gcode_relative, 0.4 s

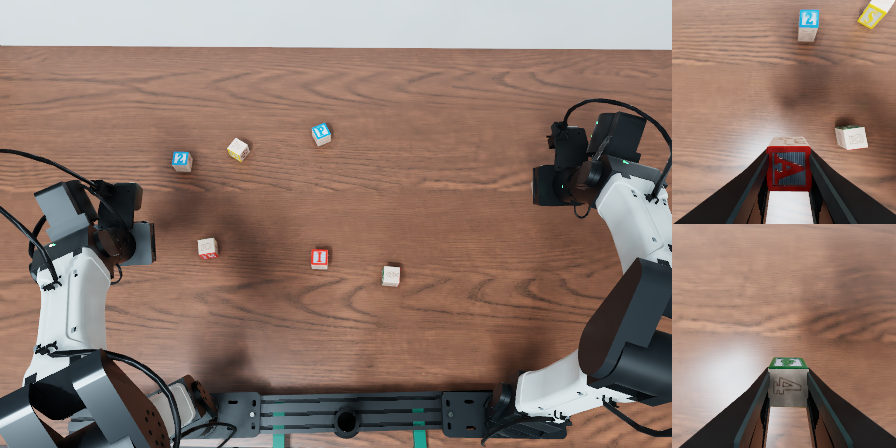R 387 -352 104, 42 2 -91, 5 -100 0, 30. L 288 365 106, 43 3 -90, 3 -100 -2, 30. Camera 27 24 892, 34 0 -94, 0 -100 0

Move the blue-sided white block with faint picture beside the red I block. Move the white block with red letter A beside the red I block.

T1 G91 G1 X-1.5 Y57.8 Z1.7 A0.0 B-0.3 C7.3 S0.0
T2 G91 G1 X-17.0 Y-55.2 Z2.0 A0.1 B-0.3 C-7.3 S0.6
